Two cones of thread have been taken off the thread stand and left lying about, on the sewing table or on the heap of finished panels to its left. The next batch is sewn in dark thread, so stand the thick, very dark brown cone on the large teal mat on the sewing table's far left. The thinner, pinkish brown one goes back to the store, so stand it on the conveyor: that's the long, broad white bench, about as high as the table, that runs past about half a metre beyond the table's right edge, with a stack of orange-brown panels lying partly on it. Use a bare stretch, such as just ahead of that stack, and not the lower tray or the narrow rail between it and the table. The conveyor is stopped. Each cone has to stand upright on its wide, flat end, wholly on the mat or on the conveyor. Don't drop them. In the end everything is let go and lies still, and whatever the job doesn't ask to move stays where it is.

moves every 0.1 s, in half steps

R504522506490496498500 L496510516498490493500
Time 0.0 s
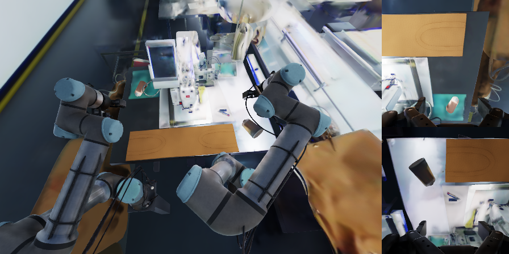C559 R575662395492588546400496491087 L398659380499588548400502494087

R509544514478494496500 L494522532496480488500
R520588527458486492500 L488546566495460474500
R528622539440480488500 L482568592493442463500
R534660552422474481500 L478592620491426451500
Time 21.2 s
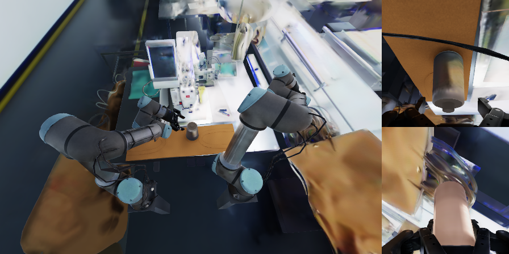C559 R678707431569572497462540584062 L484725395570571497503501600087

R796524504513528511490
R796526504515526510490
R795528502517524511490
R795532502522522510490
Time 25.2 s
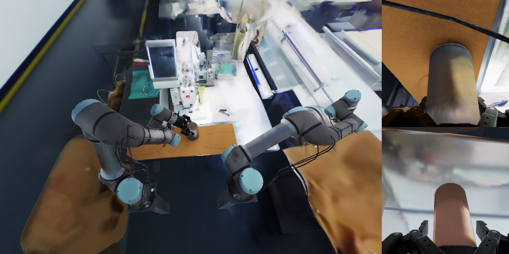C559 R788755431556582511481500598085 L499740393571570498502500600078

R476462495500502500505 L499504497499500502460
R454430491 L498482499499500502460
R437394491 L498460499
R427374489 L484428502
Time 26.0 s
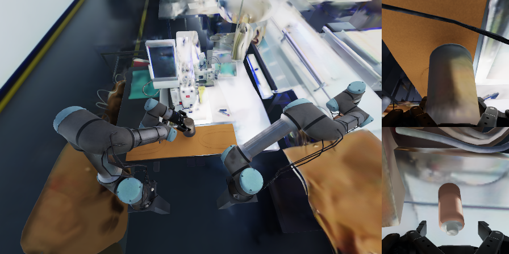C559 R776734428556582510482500598087 L491728395573569499500502600078

R489442500 L294432552493480478490
R496464500 L278446558493478478490
R497476501 L269458559495474479490
R499480502 L265468564495472479490
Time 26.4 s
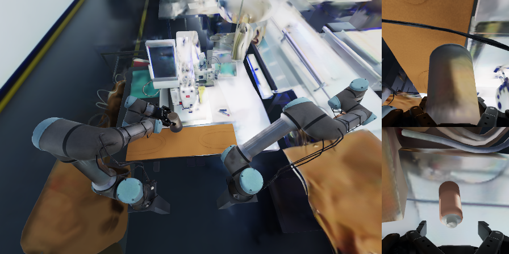C559 R775730428556582510482500598087 L465721403578562503492505600078

R499484502 L263476565497472480490
R499486502 L264486572499470480490
R500490500 L264496579500470483490
R500494500 L270506592501472485490
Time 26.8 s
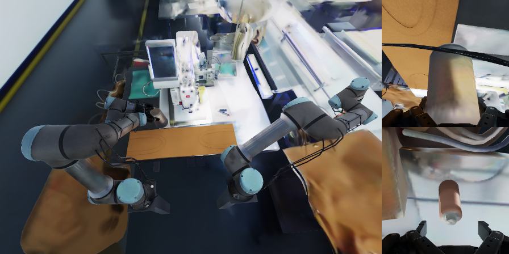C559 R775728428556582510482500598087 L440719410582557511482507598078

L276512605502472488490
L290514627502474490490
L305516646500476494490
L330510670499478497490
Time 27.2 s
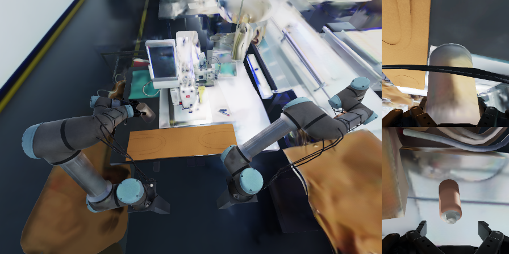C559 R775728428556582510482500598087 L412721426582553522470508595078

L350506691497480503490
L375500707496482509490
L395496719495484513490
L413492728494484515490
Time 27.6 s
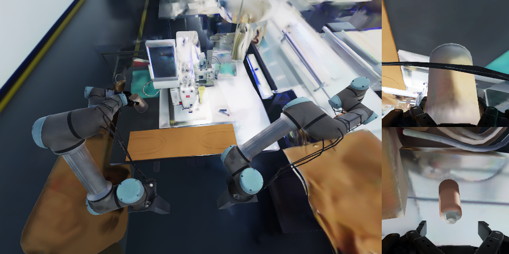C559 R775728428556582510482500598087 L396721451579555527462508592078

L426490733494484517490
L437488737495482519490
L446488741496480522490
L453494739497478525490
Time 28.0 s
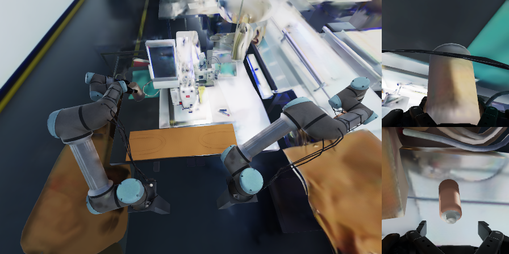C559 R775728428556582510482500598087 L388720480572562531455507589078

L458498737499476525490
L465516709500476523490
L470532684500478522490
L482550626501484515490
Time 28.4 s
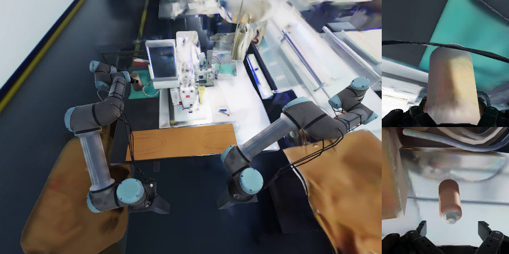C559 R775728428556582510482500598087 L383722506562569538446502584078

L488562577501490509490
L494552538500494504490
L497536518
L499520508
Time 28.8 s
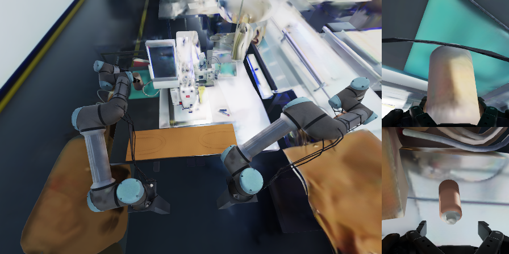C559 R775728428556582510482500598087 L382728513559571540443500582078

L499508504
hold
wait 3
L498516499
L498532499
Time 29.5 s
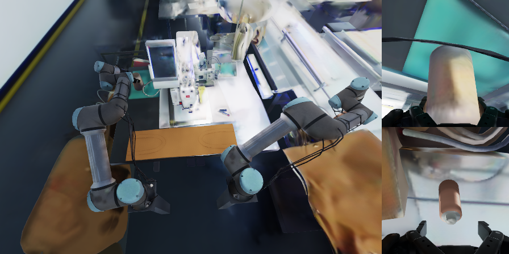C559 R775728428556582510482500598087 L382729513558571540443500582078

L498546499
L498556499
L498554499
L500550500
